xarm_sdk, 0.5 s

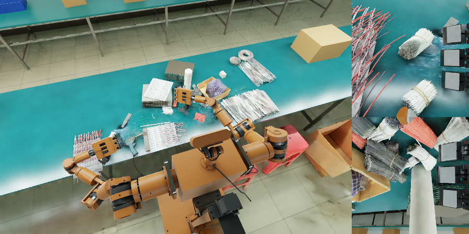R 720 -192 84, 32 -75 -58, -93 -11 -36, 60, tips -135 -46 136, -161 -117 133, -137 -145 131, -115 -171 117. L 450 522 31, 42 34 -84, 82 -53 20, 66, tips -133 56 131, -161 132 130, -135 158 127, -109 182 116. Camera -209 223 1281, 53 -17 -83, -30 -95 1
right.set_servo_cartesian([720.1, -192.0, 84.5, -148.0, -46.9, -107.5])
right.set_gripper_position(449)
right.move_thumb(-134.7, -46.5, 136.0)
right.move_index(-161.1, -117.0, 132.6)
right.move_middle(-137.3, -145.1, 130.8)
right.move_ring(-114.5, -171.3, 117.5)
left.set_servo_cartesian([450.1, 522.3, 31.0, 166.6, -30.2, 64.2])
left.set_gripper_position(466)
left.move_thumb(-132.8, 56.4, 131.5)
left.move_index(-160.7, 131.6, 129.9)
left.move_middle(-134.8, 157.7, 127.2)
left.move_ring(-109.0, 182.2, 115.9)

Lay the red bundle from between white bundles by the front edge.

right.set_servo_cartesian([704.4, -192.3, 88.5, -149.3, -34.1, -129.0])
right.set_gripper_position(431)
right.move_thumb(-134.7, -46.1, 136.3)
right.move_index(-159.0, -115.5, 132.7)
right.move_middle(-135.3, -143.5, 130.9)
right.move_ring(-113.1, -170.0, 117.4)
left.set_servo_cartesian([447.6, 523.5, 60.6, 166.6, -30.1, 64.2])
left.set_gripper_position(485)
left.move_thumb(-132.7, 55.5, 132.2)
left.move_index(-163.0, 133.7, 129.7)
left.move_middle(-137.8, 160.6, 126.7)
left.move_ring(-111.7, 185.0, 115.3)
